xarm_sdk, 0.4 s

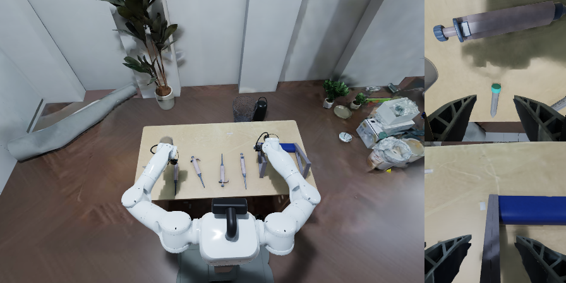R 593 -258 111, 49 0 -87, -1 -100 -1, 56. L 478 401 91, 12 31 -94, -99 11 -9, 48. Camera -183 43 1381, 55 2 -83, 2 -100 -1
right.set_servo_cartesian([593.5, -257.8, 111.1, -179.3, -29.5, -1.1])
right.set_gripper_position(605)
left.set_servo_cartesian([477.6, 401.3, 91.1, -174.6, 18.9, -94.5])
left.set_gripper_position(515)

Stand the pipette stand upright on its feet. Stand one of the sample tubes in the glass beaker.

right.set_servo_cartesian([593.5, -259.0, 110.9, -179.2, -29.6, -1.2])
right.set_gripper_position(595)
left.set_servo_cartesian([479.8, 412.9, 91.0, -179.9, 24.0, -100.7])
left.set_gripper_position(510)
